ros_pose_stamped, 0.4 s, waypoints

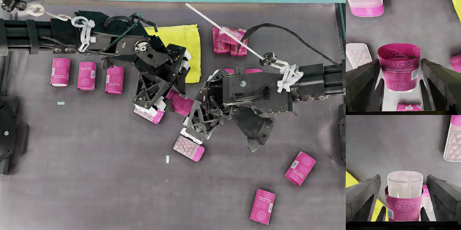R 51 -46 70, 11 21 -97, -89 46 0, 47. L 78 5 72, -19 -32 -93, 88 -47 -1, 41. Camera -169 6 806, 28 1 -96, 2 -100 0
right_pose: {position: {x: 0.0508, y: -0.0459, z: 0.0704}, orientation: {x: -0.515, y: 0.849, z: 0.060, w: 0.103}}
right_gripper: {position: 0.0469}
left_pose: {position: {x: 0.0777, y: 0.0052, z: 0.0722}, orientation: {x: 0.842, y: 0.505, z: -0.166, w: 0.091}}
left_gripper: {position: 0.0410}

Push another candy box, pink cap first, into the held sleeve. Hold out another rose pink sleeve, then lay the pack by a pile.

right_pose: {position: {x: 0.0329, y: -0.0716, z: 0.0727}, orientation: {x: -0.510, y: 0.852, z: 0.064, w: 0.102}}
right_gripper: {position: 0.0342}
left_pose: {position: {x: 0.0776, y: 0.0050, z: 0.0723}, orientation: {x: 0.842, y: 0.505, z: -0.166, w: 0.091}}
left_gripper: {position: 0.0295}
